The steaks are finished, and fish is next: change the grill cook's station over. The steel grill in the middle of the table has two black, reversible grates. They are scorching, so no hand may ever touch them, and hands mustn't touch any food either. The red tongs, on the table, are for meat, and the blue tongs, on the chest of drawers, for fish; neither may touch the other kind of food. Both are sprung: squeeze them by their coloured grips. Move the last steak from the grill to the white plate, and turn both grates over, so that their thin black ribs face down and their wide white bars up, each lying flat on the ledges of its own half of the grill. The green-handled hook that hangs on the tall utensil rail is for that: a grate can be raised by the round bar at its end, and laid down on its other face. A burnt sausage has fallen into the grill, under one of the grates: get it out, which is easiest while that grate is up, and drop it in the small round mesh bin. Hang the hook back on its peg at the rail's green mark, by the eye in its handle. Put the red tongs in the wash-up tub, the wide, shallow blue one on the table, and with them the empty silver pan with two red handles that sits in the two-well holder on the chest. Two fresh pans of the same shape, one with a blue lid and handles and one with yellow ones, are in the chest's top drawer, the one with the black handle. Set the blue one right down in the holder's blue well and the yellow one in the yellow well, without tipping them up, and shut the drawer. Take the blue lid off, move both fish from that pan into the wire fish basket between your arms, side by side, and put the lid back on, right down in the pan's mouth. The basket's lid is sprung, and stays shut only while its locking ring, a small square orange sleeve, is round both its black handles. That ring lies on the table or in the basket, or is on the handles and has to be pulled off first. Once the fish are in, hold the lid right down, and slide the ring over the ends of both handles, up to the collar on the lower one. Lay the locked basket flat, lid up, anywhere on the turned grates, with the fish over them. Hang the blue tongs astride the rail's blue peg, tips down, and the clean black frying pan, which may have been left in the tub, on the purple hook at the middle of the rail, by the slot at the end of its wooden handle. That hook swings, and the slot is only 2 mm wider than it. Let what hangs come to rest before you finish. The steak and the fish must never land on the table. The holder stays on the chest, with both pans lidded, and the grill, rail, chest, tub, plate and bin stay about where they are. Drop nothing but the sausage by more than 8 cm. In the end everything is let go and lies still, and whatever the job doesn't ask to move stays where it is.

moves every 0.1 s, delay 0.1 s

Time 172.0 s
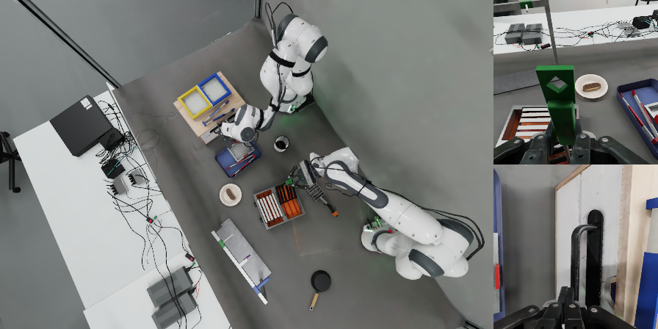C580 R470830363466585540445447565000e553704413 L550797278426560469461501592020e667708213

R527505461501504498500 L499478515499500496490
R530505456501505498500 L501489511500500496490
R531506455501505497500 L502498506500500495490
R532506454501505497500 L503502504499500495490
R532507454501505496500 L502502504499500495490
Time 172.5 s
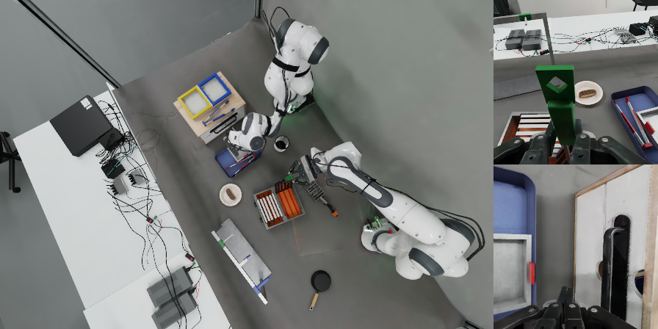C580 R480830350464584540446446565000e552704410 L549791281426559468461500592020e667708213

R532507454501505496500 L502502504499500495490
R531507457501505496500 L502502504500500495490
R528508461501505496500 L502502504500500495490
R525508466501505496500 L502502504500500495490
R519508476502505496500 L502502504499501495490
